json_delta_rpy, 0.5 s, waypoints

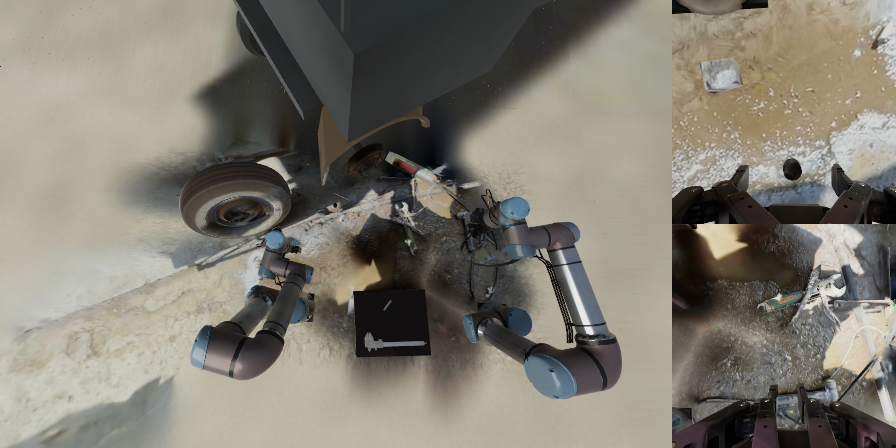R 372 -255 301, 0 1 -100, 100 -3 0, 24. L 274 556 34, 0 0 -100, 7 100 0, 88. Camera 90 299 1480, 22 1 -97, 5 -100 0

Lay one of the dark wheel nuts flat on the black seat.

{"right": {"position": {"x": -0.1, "y": -0.1, "z": -0.2}, "rotation": {"roll": 0.0, "pitch": 0.1, "yaw": 0.0}, "grip": 0.28}, "left": {"position": {"x": 6.0, "y": 3.4, "z": -8.3}, "rotation": {"roll": 0.0, "pitch": 0.0, "yaw": 0.1}, "grip": 0.53}}
